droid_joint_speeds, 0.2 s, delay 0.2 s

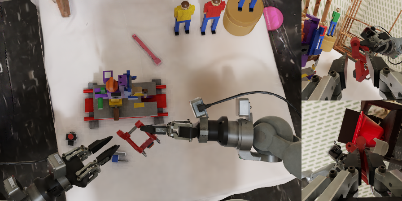R joints -71 45 -5 94 85 -23 -45, 314 -6 242, 28 96 0, 29 -9 -95, 10. L joints 71 -31 14 -96 -65 -24 47, 298 75 244, 36 -93 -2, -83 -33 45, 26. Camera 107 33 1359, 23 -6 -97, -25 -97 0

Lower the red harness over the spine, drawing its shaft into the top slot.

[0.00, 0.00, 0.00, 0.00, 0.00, 0.00, 0.00, 1.00, -0.05, -0.05, 0.02, 0.00, 0.02, 0.04, -0.02, 0.76]
